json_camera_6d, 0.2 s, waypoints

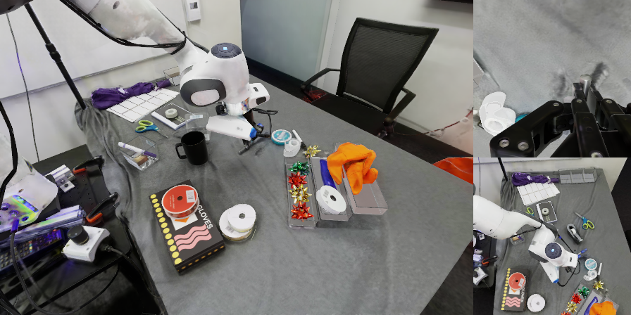R 36 -56 826, 18 56 81, -88 -27 39, 10. Camera 607, -6 -73 -68
{"arm": {"position": [0.036, -0.056, 0.826], "rotation": [-0.435, 0.782, -0.447, -0.882, -0.270, 0.386], "gripper": 0.010}}

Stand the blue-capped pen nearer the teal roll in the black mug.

{"arm": {"position": [0.033, -0.058, 0.825], "rotation": [-0.440, 0.777, -0.451, -0.882, -0.280, 0.379], "gripper": 0.000}}
